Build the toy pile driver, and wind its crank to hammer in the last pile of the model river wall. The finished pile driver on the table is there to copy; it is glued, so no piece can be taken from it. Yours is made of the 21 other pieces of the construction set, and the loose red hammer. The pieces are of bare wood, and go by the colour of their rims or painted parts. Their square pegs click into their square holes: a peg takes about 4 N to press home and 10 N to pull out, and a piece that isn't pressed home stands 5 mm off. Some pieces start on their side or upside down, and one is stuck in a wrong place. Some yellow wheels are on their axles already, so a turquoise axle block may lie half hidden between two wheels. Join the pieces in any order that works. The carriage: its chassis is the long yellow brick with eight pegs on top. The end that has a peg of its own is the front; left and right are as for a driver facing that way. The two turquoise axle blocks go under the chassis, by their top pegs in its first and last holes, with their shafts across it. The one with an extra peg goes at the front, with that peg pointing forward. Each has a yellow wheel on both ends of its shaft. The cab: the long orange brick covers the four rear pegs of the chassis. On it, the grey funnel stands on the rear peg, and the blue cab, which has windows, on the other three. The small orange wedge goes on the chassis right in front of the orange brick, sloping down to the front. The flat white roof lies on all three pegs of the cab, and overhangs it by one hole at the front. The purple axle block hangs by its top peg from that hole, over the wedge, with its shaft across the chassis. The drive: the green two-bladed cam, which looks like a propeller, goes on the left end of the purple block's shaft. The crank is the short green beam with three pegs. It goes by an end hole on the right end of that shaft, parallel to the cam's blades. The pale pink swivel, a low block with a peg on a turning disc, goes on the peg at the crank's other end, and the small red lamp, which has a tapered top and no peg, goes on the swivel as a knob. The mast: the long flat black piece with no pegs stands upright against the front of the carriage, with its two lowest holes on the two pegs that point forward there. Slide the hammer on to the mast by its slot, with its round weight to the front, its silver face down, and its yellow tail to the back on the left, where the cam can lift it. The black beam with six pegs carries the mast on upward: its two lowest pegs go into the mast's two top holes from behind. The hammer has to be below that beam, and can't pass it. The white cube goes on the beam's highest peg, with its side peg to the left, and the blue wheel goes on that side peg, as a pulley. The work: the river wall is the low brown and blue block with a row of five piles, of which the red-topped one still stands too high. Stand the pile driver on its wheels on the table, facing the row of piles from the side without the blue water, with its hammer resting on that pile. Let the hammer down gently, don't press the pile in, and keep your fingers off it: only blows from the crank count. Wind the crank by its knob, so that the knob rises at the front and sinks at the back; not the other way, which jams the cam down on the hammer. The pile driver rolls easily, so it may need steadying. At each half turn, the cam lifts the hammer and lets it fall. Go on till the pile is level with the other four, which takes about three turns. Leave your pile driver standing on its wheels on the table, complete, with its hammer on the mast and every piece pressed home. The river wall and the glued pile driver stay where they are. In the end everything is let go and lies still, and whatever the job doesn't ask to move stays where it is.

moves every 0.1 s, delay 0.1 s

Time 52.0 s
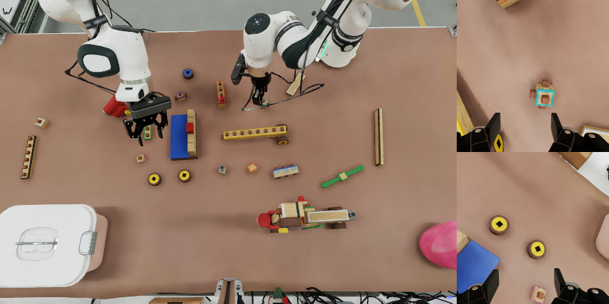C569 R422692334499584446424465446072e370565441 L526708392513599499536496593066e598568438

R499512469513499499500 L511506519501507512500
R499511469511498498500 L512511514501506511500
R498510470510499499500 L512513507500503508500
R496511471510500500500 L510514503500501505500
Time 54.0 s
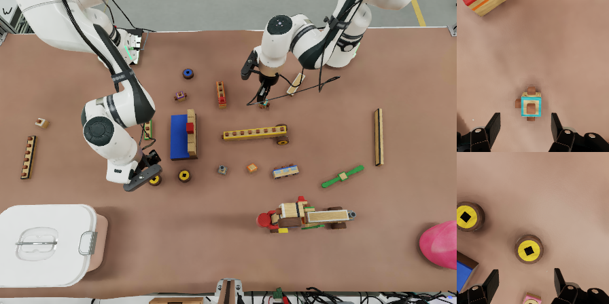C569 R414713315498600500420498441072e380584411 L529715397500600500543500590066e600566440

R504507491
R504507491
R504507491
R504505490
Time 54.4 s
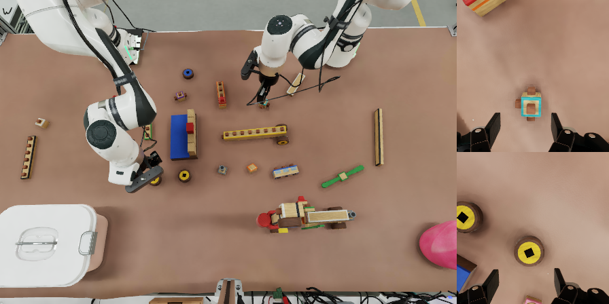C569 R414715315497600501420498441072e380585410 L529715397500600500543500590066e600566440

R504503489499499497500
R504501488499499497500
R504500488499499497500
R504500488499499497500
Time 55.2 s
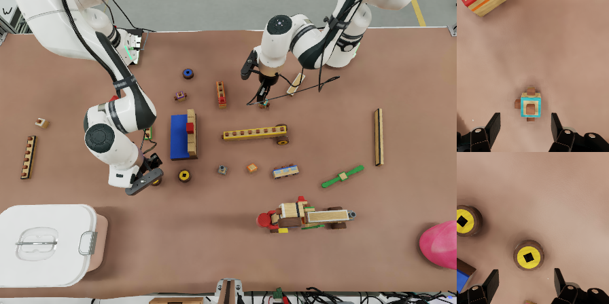C569 R415716313500600501420500440072e380587409 L529715397500600500543500590066e600566440

R501500498
hold
hold
hold
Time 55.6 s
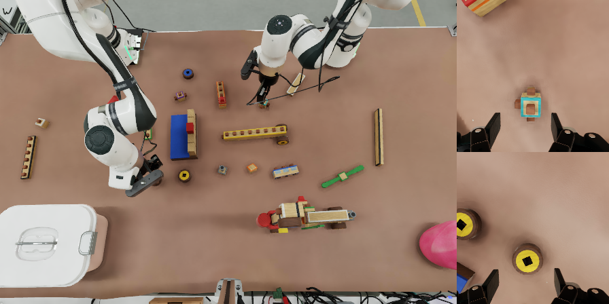C569 R415716312500600500420500440072e380587408 L529715397500600500543500590066e600566440

hold
L500505500500500500510
L500510500500501500510
R500505501500500500512 L500517500500501500510
R500511502500500500512 L500523500
R501520502500500500511 L500528500
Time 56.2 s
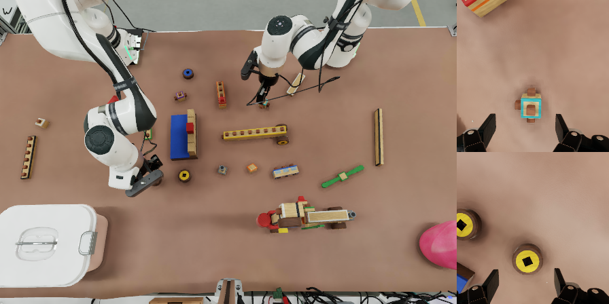C569 R415716312500600500420500440077e380588408 L528716397499600500543501590075e600567439

R501526502 L500529500
R500524502 L499524500
R499523502 L498521500
R499519501 L498517498
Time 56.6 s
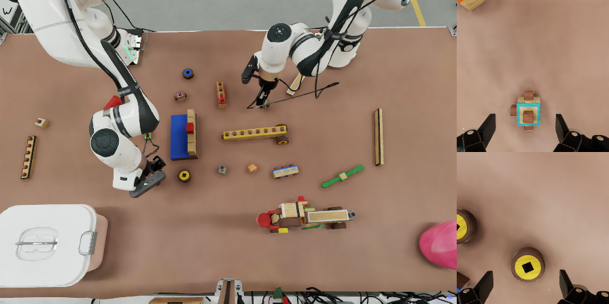C569 R416722312500600500420500440083e381590406 L529723398499600501544500590076e597569435

R499516500 L497515497
R500513500 L497514497
R500509500 L496511497
R500509500 L496511497
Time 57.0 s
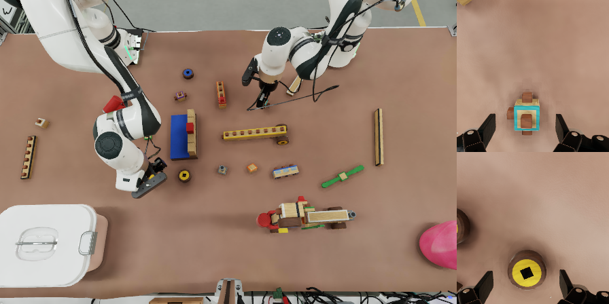C569 R415727313500600500420500440083e382592404 L530726398499600501544500590076e595571432

R500509499 L496512497
R500511499 L496513497
R500510499 L496512498
R500508499 L496511498
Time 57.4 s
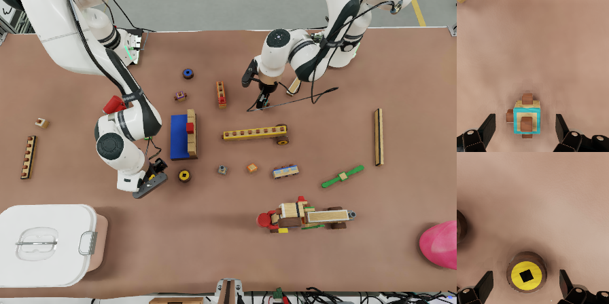C569 R415729313500600500420500440083e382593404 L530728398499600500544500590076e595571431

R501507499 L496510498
R501504499 L496508497
R501503498 L496507497
R500502498 L496506497
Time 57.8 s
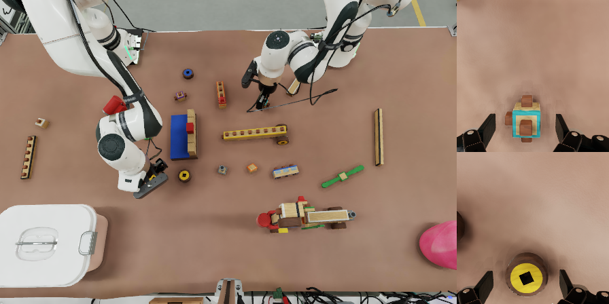C569 R415730313500600500420500440083e382594403 L529729398499600501544500590076e594572430

R500502498 L497506498
R500503499 L497506498
R500502499 L497505498
L497504499
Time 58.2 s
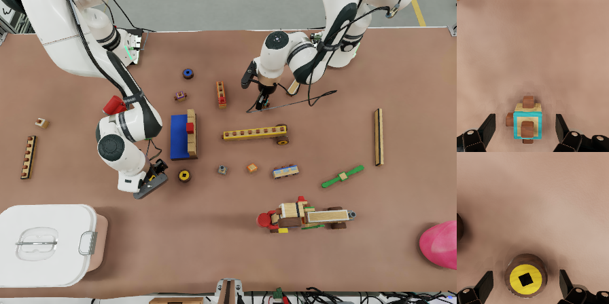C569 R415731313500600500420500440083e382594403 L529730397500600500544500590076e593573429

L498502499
hold
hold
L501498500
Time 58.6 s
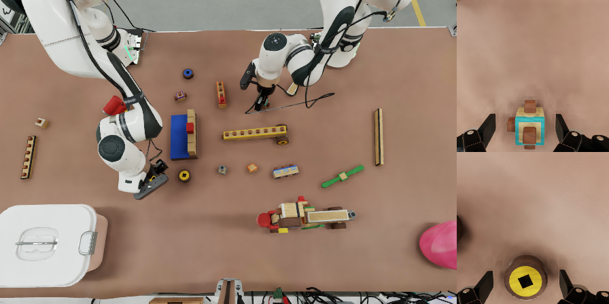C569 R416731312500600500420501440083e382594403 L528731397500600500544500590076e592574428

L502498500
L502498500
L502498500
L502498500
L502498500
L502498500
R500500501500500501460 L502498500500500500460
R500500501500500501460 L502498500500500500460
R500500501500500501460 L502498500500500500460
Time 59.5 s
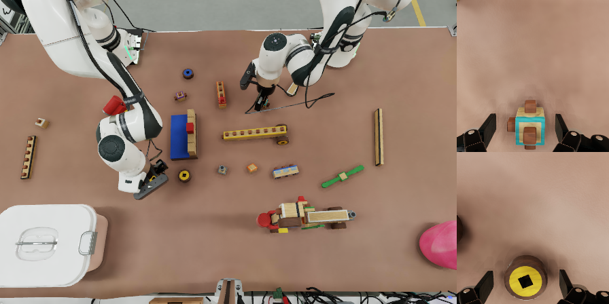C569 R416731312500600500420501440075e382594403 L528731397500600500544500590067e592574428

R500500501500500501460 L502498500500500500460
R499500501500500501460 L501498501500501500460
R499500501500500501460 L501499501500501500460
R499500501500500501460 L501498501500501500460
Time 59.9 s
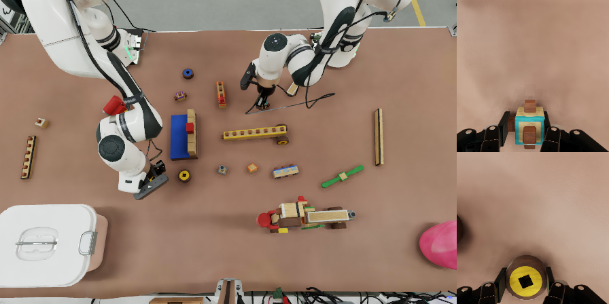C569 R416731312500600500420501440052e382594403 L528731397500600500544500590043e593574428

L501498501
L501499501
L501498501
hold
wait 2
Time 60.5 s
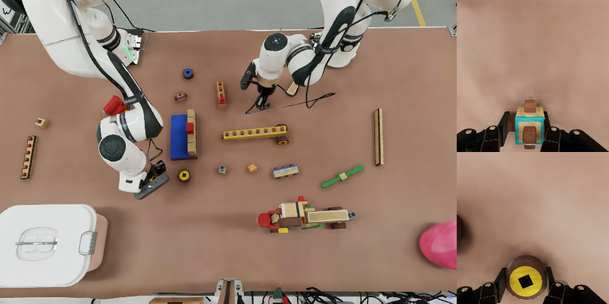C569 R416731312500600500420500440052e382594403 L529730397500600500544500590043e593573428

hold
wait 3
R499496500 L499497501
R499491500 L499493501
R499483501 L500488500
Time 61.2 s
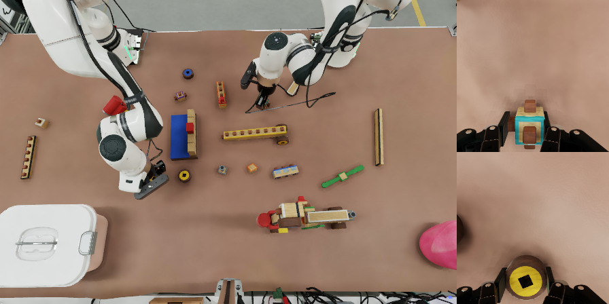C569 R416731312500600500420500440052e382594403 L528730397499600500545500589043e593573428

R499475500 L501483500
R501468501500498497490 L502475500500497500490
R502463502501497495490 L502468501501496501490
R506462507503494490490 L498463497501491503490
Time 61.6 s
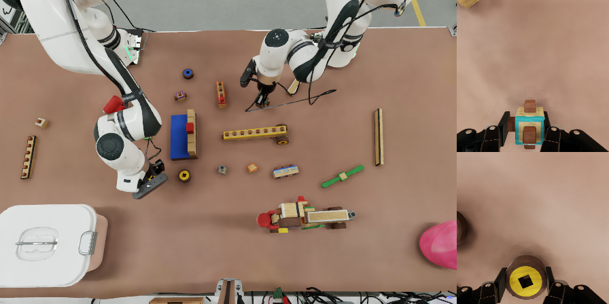C569 R415726312500600500420500440052e381592404 L528726397499600500544501590043e596571431

R510463513504492485490 L495461492502487505490
R517465519505491480490 L488462484502483507490
R522467524505490478490 L482465478503480509490
R519474521504492482490 L483476482503484507490
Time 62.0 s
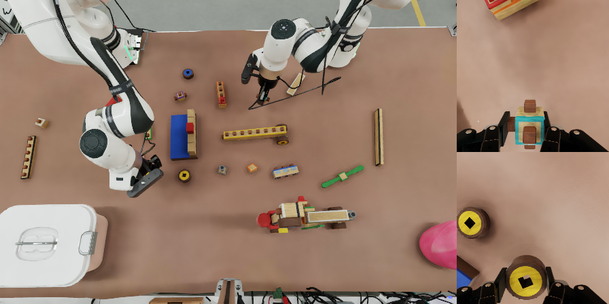C569 R418717314510599504425510435052e377588406 L526715393493600500532502595043e600567438

R522475524503492483490 L478479479504484507490
R526475527503492482490 L472480477506483507490
R525477525503493483490 L472483479506484506490
R527475527502492481490 L468482475507483507490
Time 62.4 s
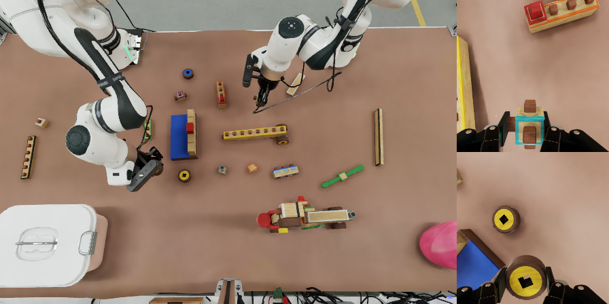C569 R424712320525596509433524429052e372584409 L521707386485599500515502599043e602566440

R529473529502492480490 L464483473508481508490
R527474526501493482490 L466487476508483507490
R529473528501493481490 L464488475509483508490
R532472530500492480490 L462490474510482508490
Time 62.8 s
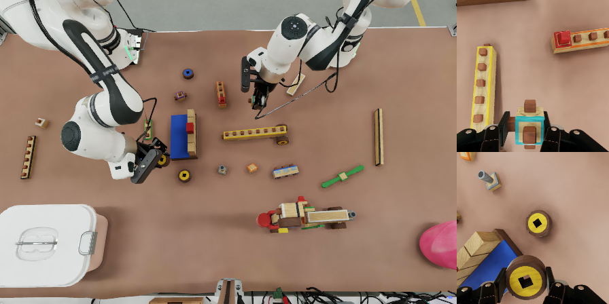C569 R432707327538591514443535426052e369581411 L515700379478598500500500600043e602566439

R531472530500492480490 L463492475510483508490
R531472531499493480490 L464493476510485507490
R532472532499493479490 L466494477510486507490
R531472531498494480490 L468495478509487507490
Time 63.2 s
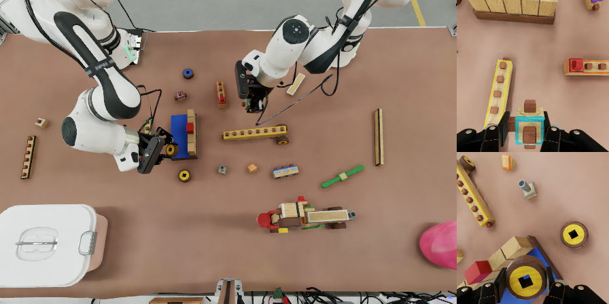C569 R440703335550584519455544422052e367579413 L509695373472596501488496599043e602567437

R532472531498494479490 L471496481509489506490
R533472531497494479490 L474498484508491505490
R531473528497494480490 L476499486508492504490
R532474528497495479490 L480502490507494503490
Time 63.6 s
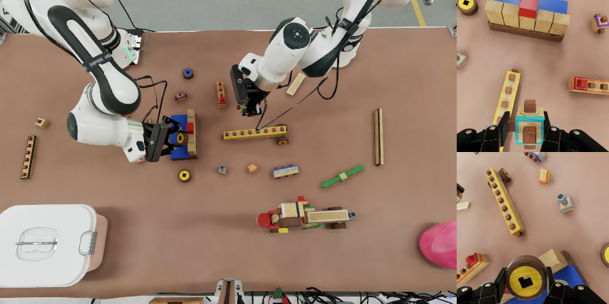C569 R452697346564573524471552419052e366577415 L504691368468595502479491597043e601568434

R533473528496495478490 L483505493506496503490
R530475524496496479490 L485507495505497502490
R531476524496497478490 L487508496505497502490
R534477524496497477490 L487507496505497502490
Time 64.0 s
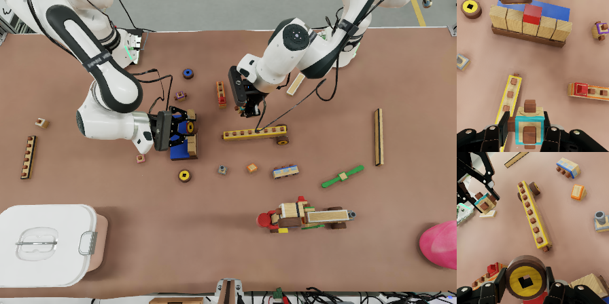C569 R461693355575560527487555417052e365576416 L503691367467594502478490597043e600569432

R529479519496498479490 L487507496505497502490
R530484516496499479490 L488507497504498502490
R529487511496499479490 L491507498503498501490
R527489507497500481490 L495505499
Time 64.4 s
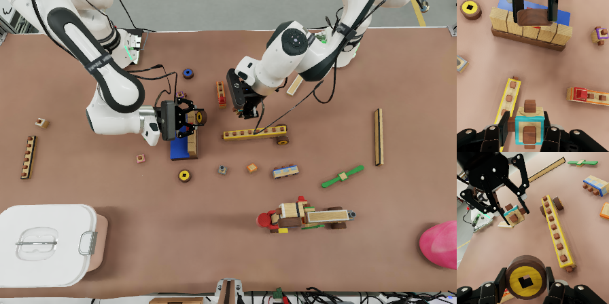C569 R469690362582549530499554416052e365577416 L500692366466594505476487596043e600570430

R525492503497501483490 L498502500
R523493498498502485490 L500498501
R522492496498502486490 L502497502
R519490492498503488490 L503497502
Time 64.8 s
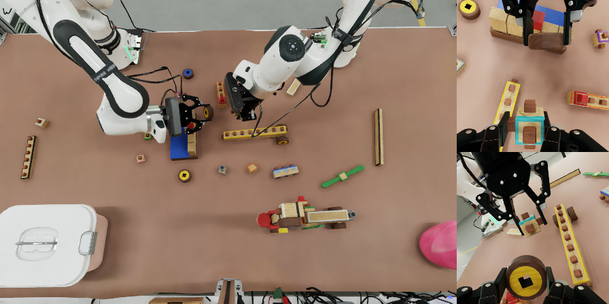C569 R474691367586539532507553415052e365579412 L499693366465593506475485596043e599571428

R518489490498504490490e500507492 L504497501
R517489489498504492490 L504497501
R517490489498504494490 L504497501
R518492490498504494490 L504497501
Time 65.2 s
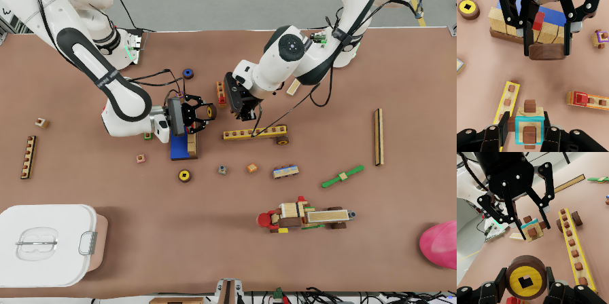C569 R477692368588535532510553416052e365581410 L499693366465594506475485596043e599571428

R518493490497504495490 L503497501
R515494489497504495490 L503497502
R512494488497504496490 L503499502
R510494486497505496490 L503500502
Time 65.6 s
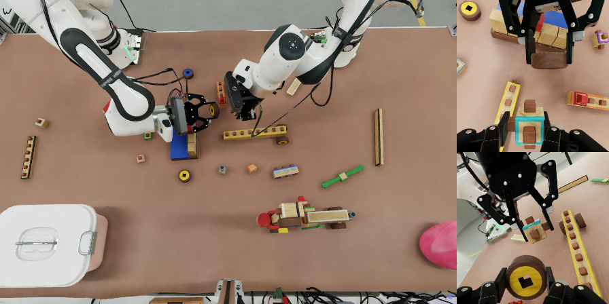C569 R480691369588534533511553416052e366582409 L499692366465594505476485596043e599571429

R509494485497505496490 L503501502
R509494485497505496490 L502502501
R509494486497505496490
R508496488498504497490
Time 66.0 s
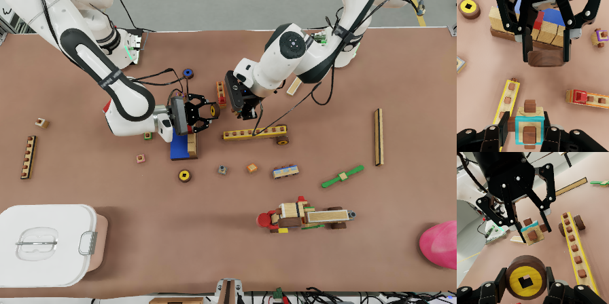C569 R480691368589533532511552415052e366582409 L500692366466594505475485596043e599571429

R506497493499502498490
R504499497
R502499499
hold
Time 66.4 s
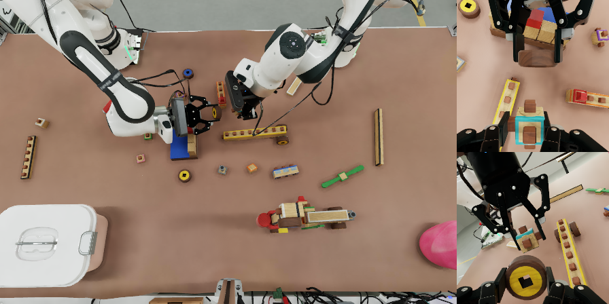C569 R482690366590532529510550414052e366583408 L500693366466594505475485596043e599571429

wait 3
R502498500
R504496500
R506495499
R508494499
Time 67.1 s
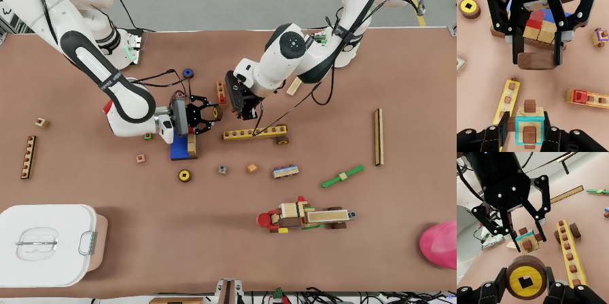C569 R483689365590532529510550414052e366583408 L500692366466594505475486596043e599571429

R508494499
R509494499
R509495499500500501490
R509495499
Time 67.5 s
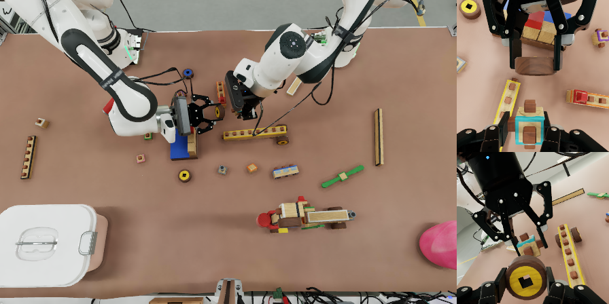C569 R485688365591531529511549413052e367583408 L500692366465594505475486596043e599571429

R509495499
R509495499
R510496499
R510497500
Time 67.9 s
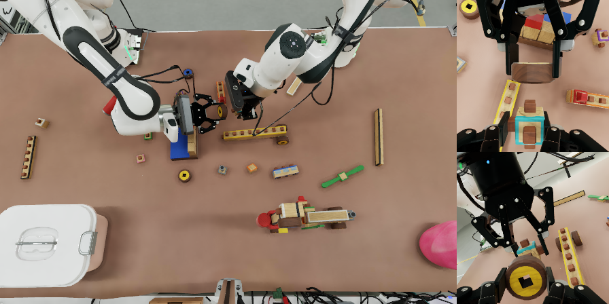C569 R488686365590532529511547413052e368583409 L500692366465594505475486596043e599571429

R510499501
R510501502
R510502502
R510503502
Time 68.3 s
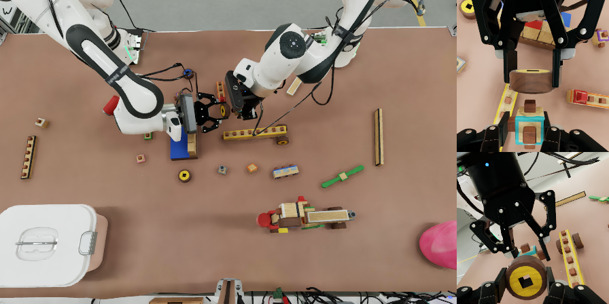C569 R490686365590532529511547413052e369583409 L500692366465594505475486596043e599571429

R508503501
R506502500
R505502500
R503501499
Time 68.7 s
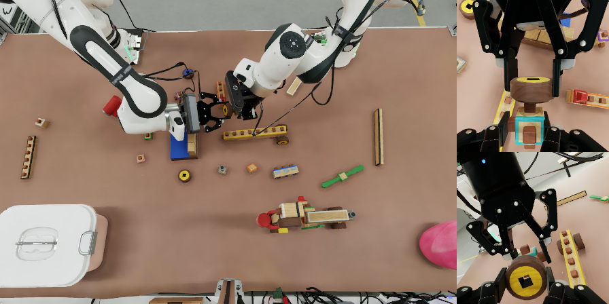C569 R492686366590532529511548413052e370584408 L500692366465594505475486596043e599571429

R503501499
R503500499
R503500500
R503500500
R502501500
R502501500
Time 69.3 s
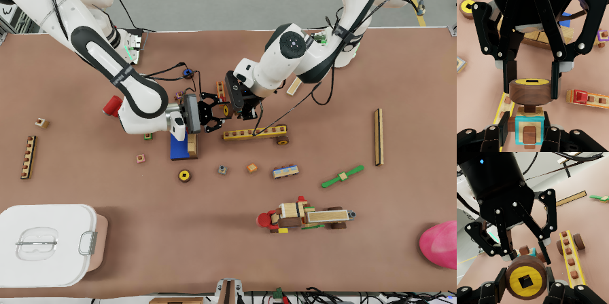C569 R493686366590532529511548413052e370584408 L500692366465594505475486596043e599571429

hold
hold
R500501500
R500501500
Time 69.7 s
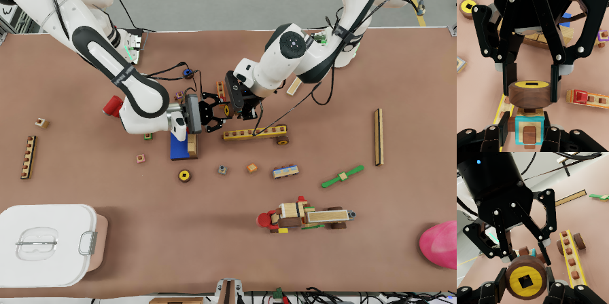C569 R493686366590532529510549414052e370584408 L500692366465594505475486596043e599571429

R501501500
hold
R502501501
R502501501
R502501501
R503501502
R503501502
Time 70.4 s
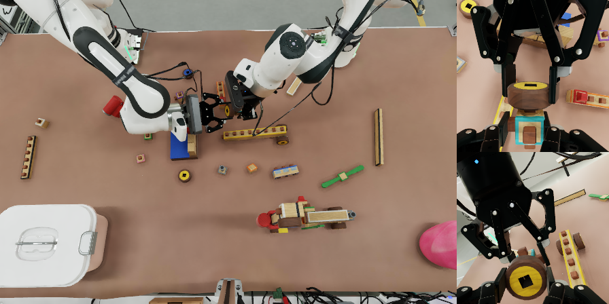C569 R494687366590532529510549413052e370585407 L500693366465594505475486596043e599571429

R503501502
R502500502
hold
hold
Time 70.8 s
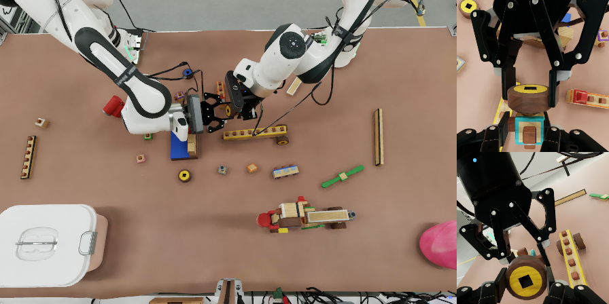C569 R495687366590532529510549414052e371585407 L500693366465594505475486596043e599571429

hold
R504500505500499499490 L497497499
R508500509500498498490 L494494498500501501490
R511500512500498498490 L491492497
R514501515500497498490 L488490496499501501490
R513500515500497498490 L488490496
R511500513500497498490 L489491495
R511499512500497498490 L489490494
